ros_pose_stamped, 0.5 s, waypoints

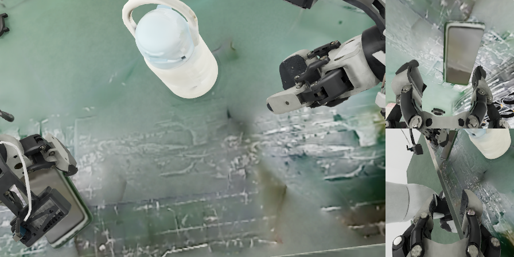R 356 -112 189, -20 87 -45, 67 -21 -71, 45. L 274 233 63, -5 -16 -98, -67 74 -9, 86. Camera 150 -201 850, 24 27 -93, 7 -96 -26
right_pose: {position: {x: 0.3556, y: -0.1116, z: 0.1893}, orientation: {x: -0.771, y: -0.363, z: -0.112, w: 0.510}}
right_gripper: {position: 0.0446}
left_pose: {position: {x: 0.2736, y: 0.2335, z: 0.0635}, orientation: {x: 0.356, y: -0.931, z: 0.068, w: 0.054}}
left_gripper: {position: 0.0861}

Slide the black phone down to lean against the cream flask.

right_pose: {position: {x: 0.3555, y: -0.1114, z: 0.1892}, orientation: {x: -0.772, y: -0.363, z: -0.112, w: 0.510}}
right_gripper: {position: 0.0440}
left_pose: {position: {x: 0.2676, y: 0.2488, z: 0.0557}, orientation: {x: 0.338, y: -0.937, z: 0.041, w: 0.077}}
left_gripper: {position: 0.0981}
